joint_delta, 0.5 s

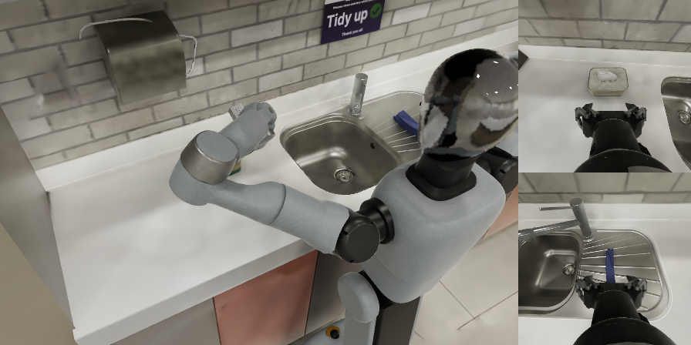R joints -81 -46 0 97 122 -19 -18, 453 -560 104, 48 0 -88, 1 -100 0, 101. L joints 103 40 -61 -114 -161 20 -49, 525 259 145, 50 5 -86, 10 -100 0, 99. Camera -363 627 1056, 62 -33 -71, -46 -89 1

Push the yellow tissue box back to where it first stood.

done
